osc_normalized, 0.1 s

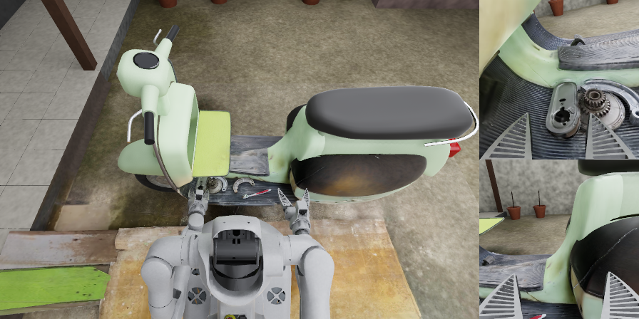R 345 -265 309, 94 -2 -34, -2 -100 0, 119. L 455 211 87, 82 8 -56, -3 -98 -19, 79. Camera -185 -4 1423, 54 -1 -84, -1 -100 1

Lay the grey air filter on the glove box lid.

[0.000, 0.000, 0.000, 0.000, 0.000, 0.000, -0.99, 0.045, 0.001, -0.056, 0.000, 0.000, 0.000, -0.33]
